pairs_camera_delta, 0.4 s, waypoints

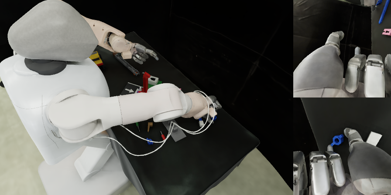R 372 107 1081, 65 68 36, -45 71 -54, 53, tips -53 -66 201, -48 -129 201, -22 -78 97, -3 -80 91, 16 -85 80. L 47 -219 1084, 83 50 -26, 21 15 97, 51, tips -49 67 198, -47 129 199, -25 78 97, -3 80 93, 15 86 83. Camera 950, -1 -61 -79

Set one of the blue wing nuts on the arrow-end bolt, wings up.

R: position x=+2 y=+2 z=+2 grip=-17 thumb thumb_x=+4 thumb_y=-7 thumb_z=-1 index index_x=+3 index_y=+7 index_z=-1 | L: position x=+0 y=+0 z=+0 grip=+2 thumb thumb_x=+0 thumb_y=+0 thumb_z=+0 index index_x=+0 index_y=-1 index_z=+0
